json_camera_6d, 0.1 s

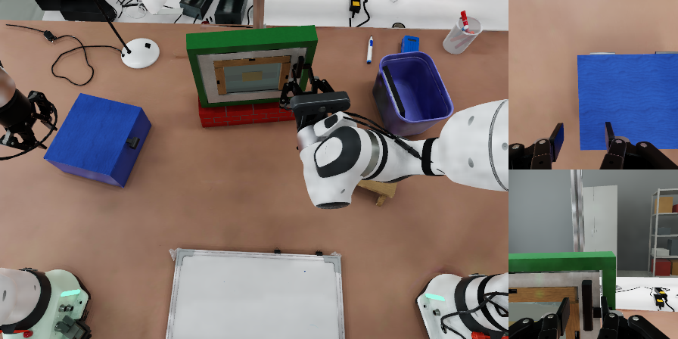R 119 -238 789, -11 -90 42, 99 -10 5, 40. L -505 -80 768, -1 38 93, 26 -89 36, 50. Camera 927, 1 -38 -93
{"right": {"position": [0.119, -0.238, 0.789], "rotation": [0.003, -0.423, -0.906, 0.994, -0.097, 0.049], "gripper": 0.040}, "left": {"position": [-0.505, -0.080, 0.768], "rotation": [-0.965, -0.244, 0.092, 0.261, -0.894, 0.365], "gripper": 0.050}}

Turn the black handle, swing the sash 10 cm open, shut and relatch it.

{"right": {"position": [0.118, -0.251, 0.799], "rotation": [-0.002, -0.426, -0.905, 0.995, -0.095, 0.043], "gripper": 0.040}, "left": {"position": [-0.505, -0.080, 0.768], "rotation": [-0.965, -0.244, 0.092, 0.261, -0.894, 0.365], "gripper": 0.050}}
